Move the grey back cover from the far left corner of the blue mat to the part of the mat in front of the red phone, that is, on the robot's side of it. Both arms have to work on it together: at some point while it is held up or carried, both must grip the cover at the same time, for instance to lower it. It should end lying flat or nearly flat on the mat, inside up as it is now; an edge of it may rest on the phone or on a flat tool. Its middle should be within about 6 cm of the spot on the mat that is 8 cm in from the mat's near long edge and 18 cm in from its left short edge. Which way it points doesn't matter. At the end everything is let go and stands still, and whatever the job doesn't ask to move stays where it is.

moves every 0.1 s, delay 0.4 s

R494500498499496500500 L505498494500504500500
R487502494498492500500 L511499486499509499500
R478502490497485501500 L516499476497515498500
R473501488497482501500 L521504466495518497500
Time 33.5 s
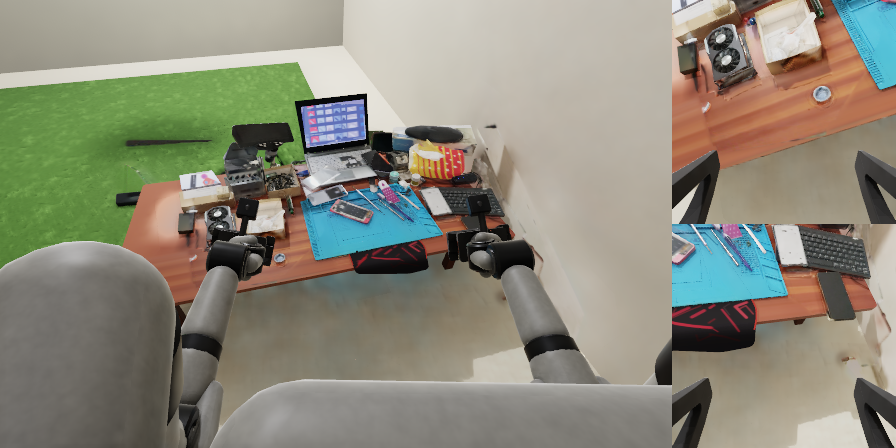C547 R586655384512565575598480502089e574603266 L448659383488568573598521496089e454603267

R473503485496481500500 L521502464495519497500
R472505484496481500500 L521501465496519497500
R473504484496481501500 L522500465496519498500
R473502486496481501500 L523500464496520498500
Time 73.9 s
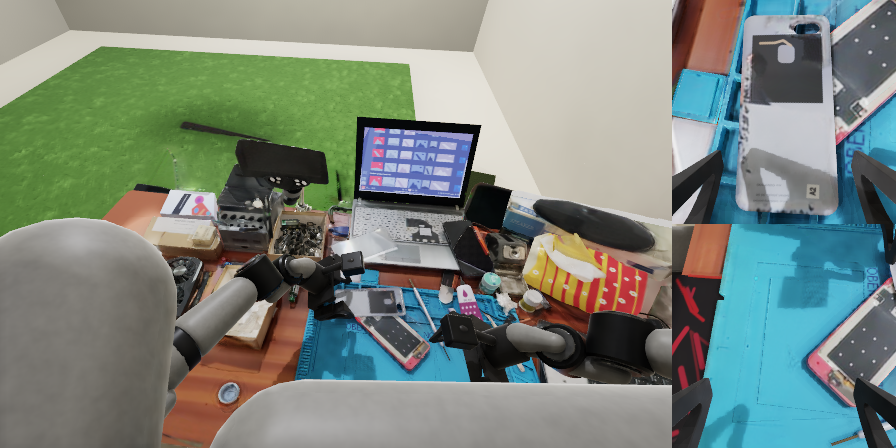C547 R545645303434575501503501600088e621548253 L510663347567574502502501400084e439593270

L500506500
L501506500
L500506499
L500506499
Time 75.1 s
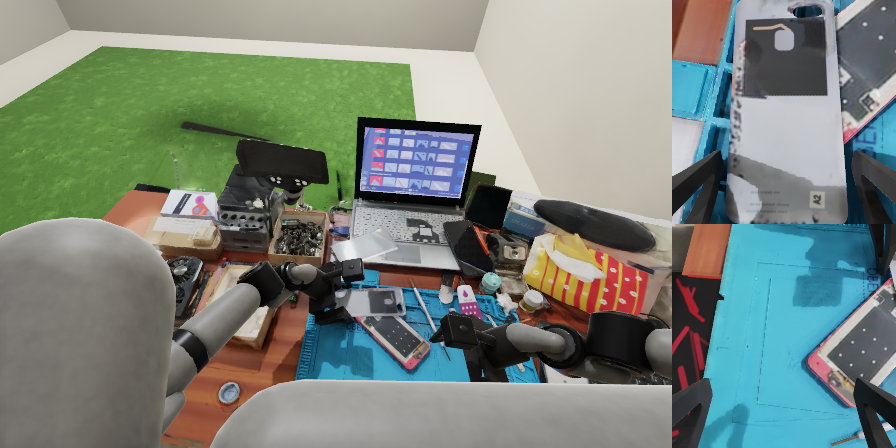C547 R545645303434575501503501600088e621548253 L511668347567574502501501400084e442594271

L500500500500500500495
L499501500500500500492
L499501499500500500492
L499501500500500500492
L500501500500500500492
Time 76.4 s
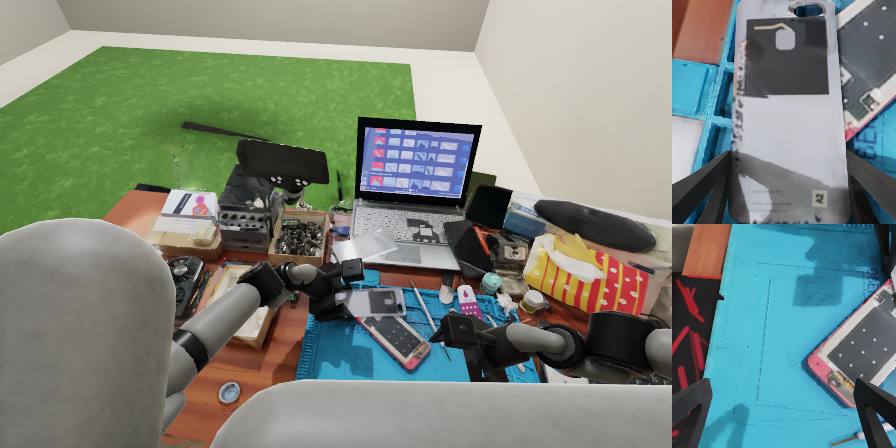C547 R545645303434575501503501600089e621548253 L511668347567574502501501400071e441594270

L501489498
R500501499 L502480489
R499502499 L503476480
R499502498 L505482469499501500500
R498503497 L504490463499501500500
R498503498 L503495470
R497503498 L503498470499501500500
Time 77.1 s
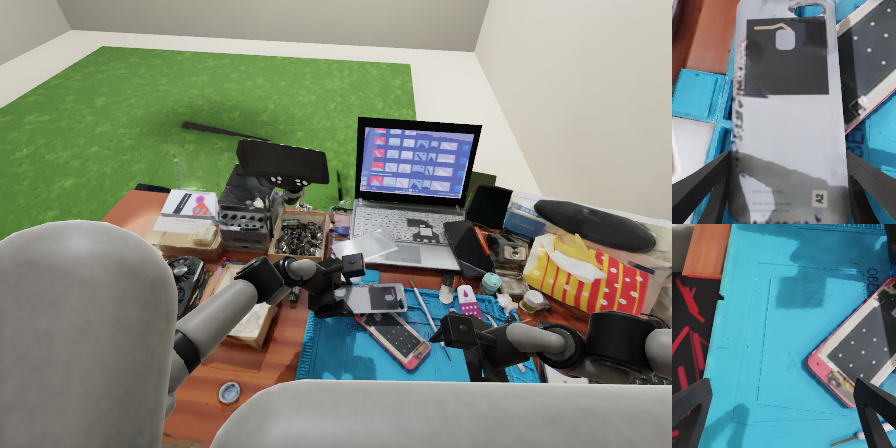C547 R545645303434575501503501600089e621548253 L511661345567574504502503400071e438593268

R497503497e498499503 L505497467
R498503497e498499503 L505499470500501500500
R498502503503500500500 L503503469
R497500506504500500500 L504502467500501501500
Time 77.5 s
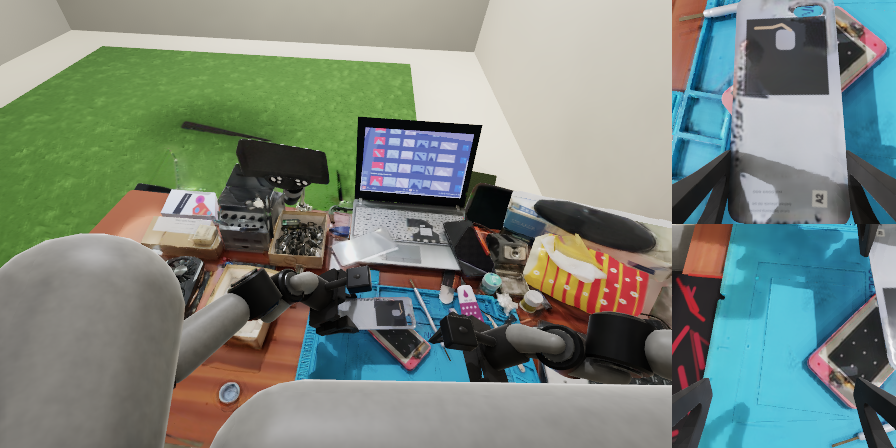C547 R544645303434575501502500600089e621549253 L512656332566575503500504400071e431590261

R496502498 L505502470
R496504496 L503504472
R495504496 L502503475501500501500
R494504496 L504504474
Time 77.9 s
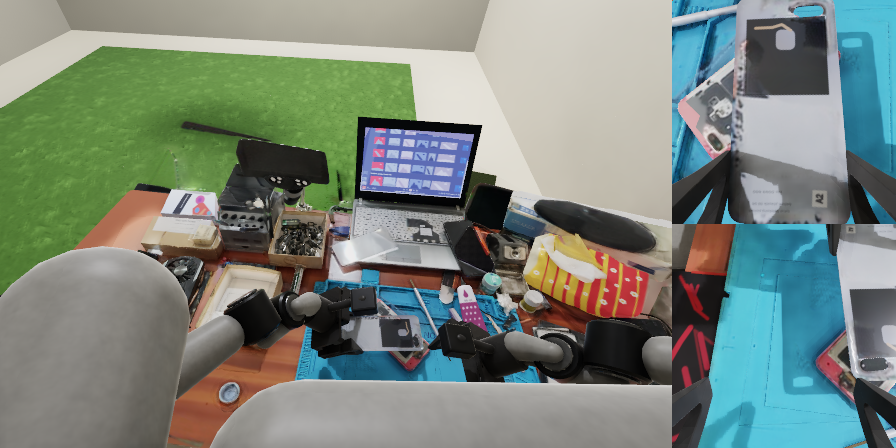C547 R544647301434575502502500600089e621549254 L514656320566575502498504400071e427588256

R496504496 L503503480
R497503496 L501502486e494492502
R497503496 L501502488501501500500e494492505
R497503497 L500502490
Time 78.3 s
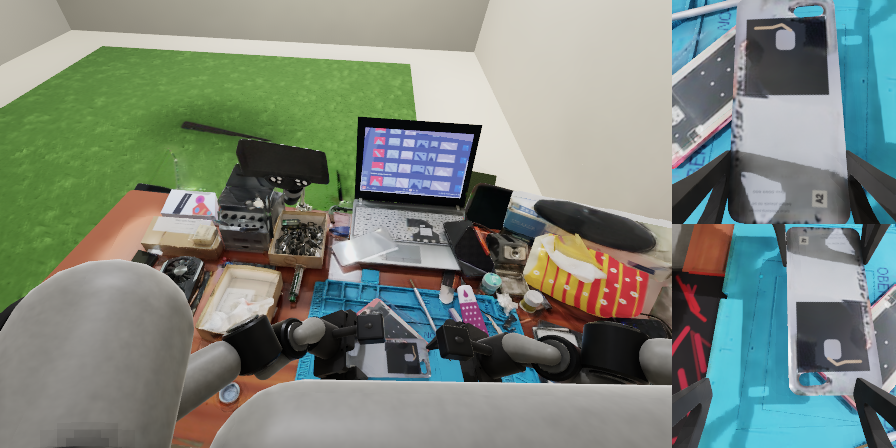C547 R543648301434575502502499600089e621550254 L516657309566575502497504400071e424586252

R497503497e498500504 L499501496
R497503498e498500504 L501501495
R499501503 L502501494
R499498508503500500500 L503500492e497495505
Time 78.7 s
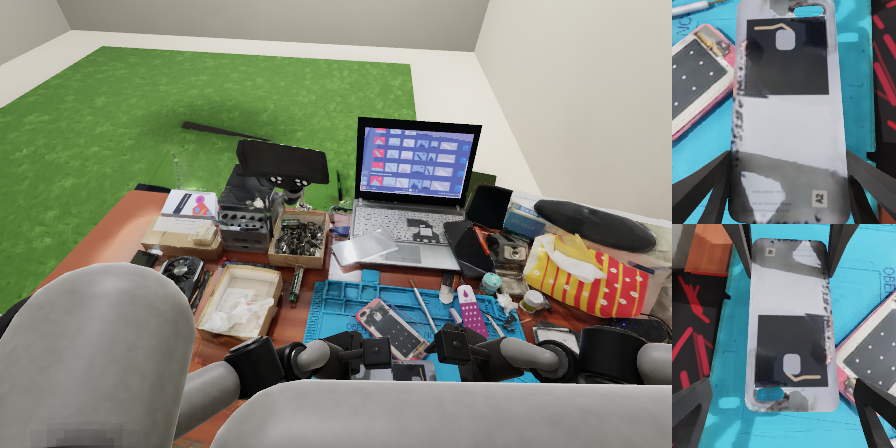C547 R542649299434575502502499600089e621550254 L517658302566575501497504400071e423584251

R498501501 L502500491e497494506
R497501501 L500500497
R498500501 L497501504
R498500501 L499500503
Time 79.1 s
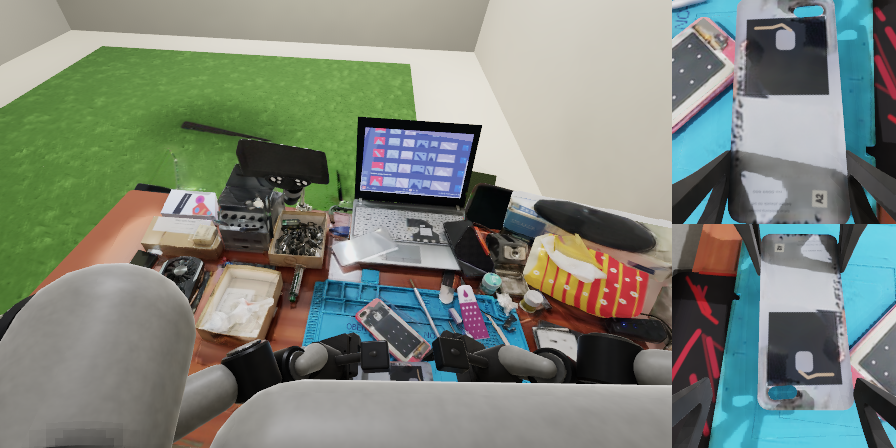C547 R542650297434575501502501600089e620550254 L517659300565576501497505400071e422583251

L499500502
L499500502
L499500502
hold
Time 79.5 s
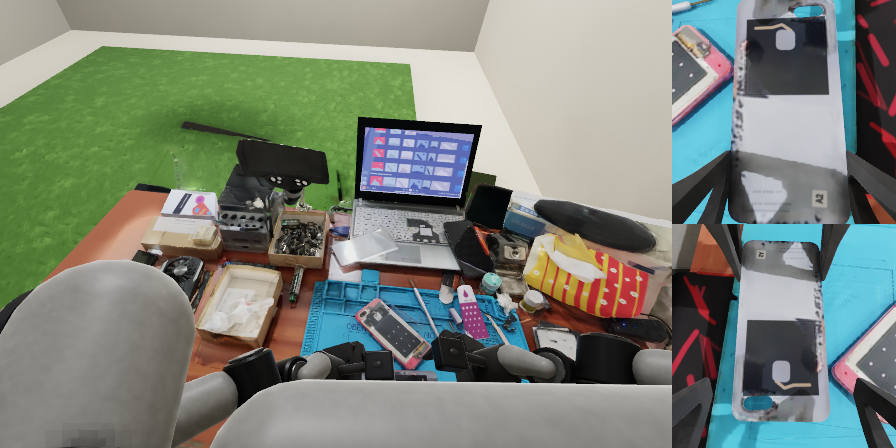C547 R541650298434575502502500600089e620551254 L517659298566575501496504400071e421582251

hold
hold
hold
R495507500
R491512501
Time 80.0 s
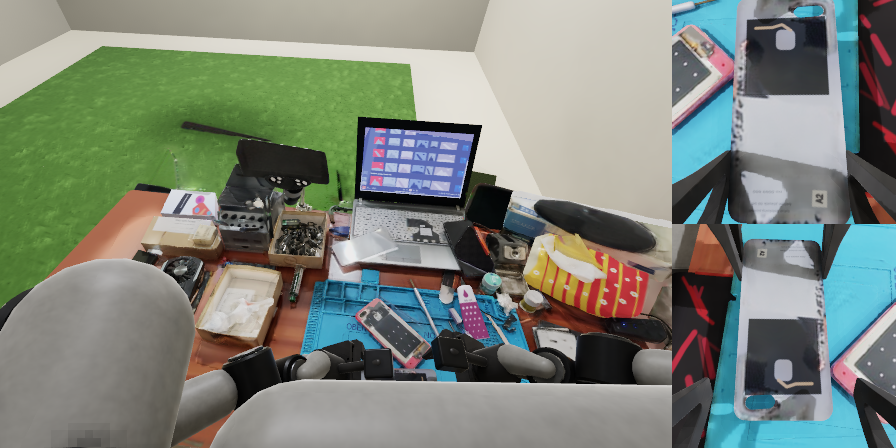C547 R541650298434575502502500600089e620551254 L517658299566575501496505400071e421582251

R490513500
R495509499
R496507500
R497509500
R495509499
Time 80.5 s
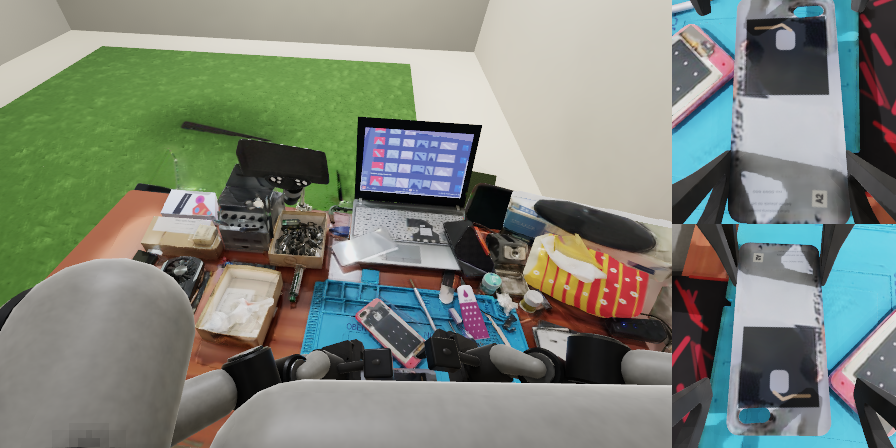C547 R539652298434575502502499600089e619554255 L517658299566575501496504400071e421582251

R495508499499500501500
R496508499
R497508498
R496506498
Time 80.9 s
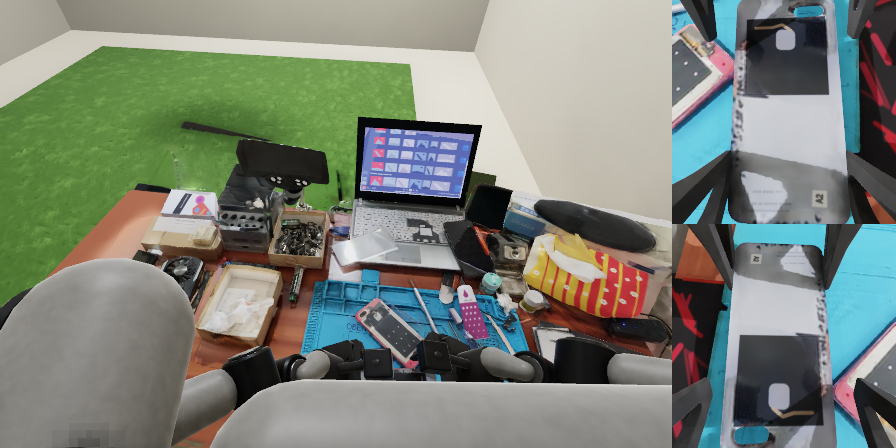C547 R536655298434575502502499600089e618558255 L517658299566575501496505400071e421582251

R498504499
R501503499
R502503499
R502503498
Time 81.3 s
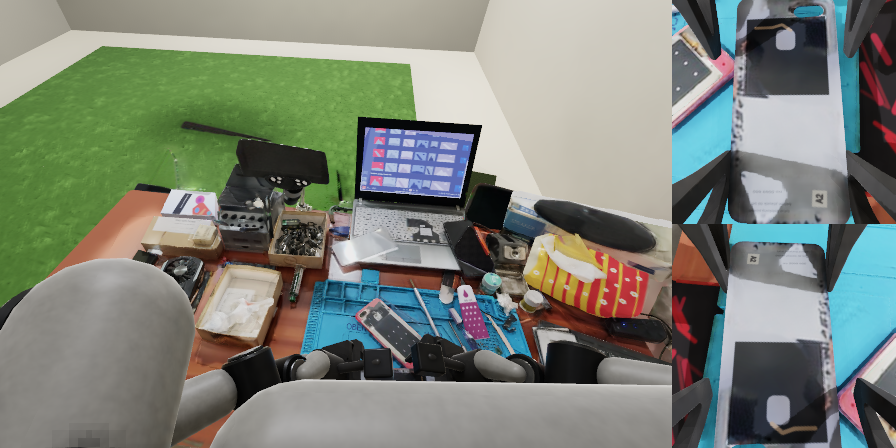C547 R535657299433574502502499600089e618561255 L517658299566575501496504400071e421582251

R502503498
R502502498
R502502499
R501502499
R501502499
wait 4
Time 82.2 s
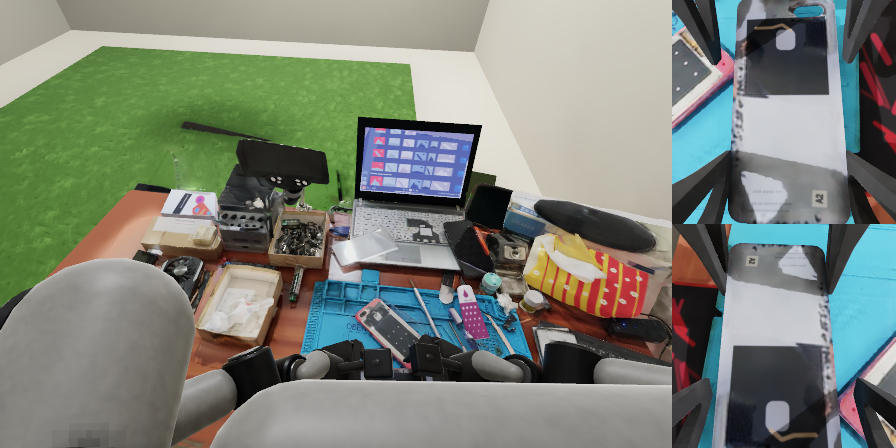C547 R534657299433574502503499600089e617561255 L517658299566575501496504400071e421582251

R500500499500500500495
R500501498500500500495
R499500498500500500492
R499500499500500500492
R500501500501500500492
R500500500501500500492
R499500500500500500492
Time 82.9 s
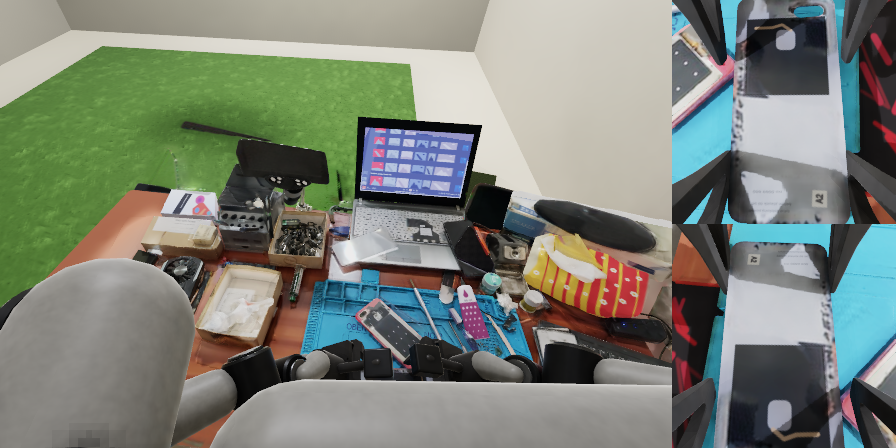C547 R534658298433574502502499600082e617561255 L517658299566575501496504400071e421582251

R500500500500500500492
R500500501500500500495
R500500500500500500495
R500500500500500500506
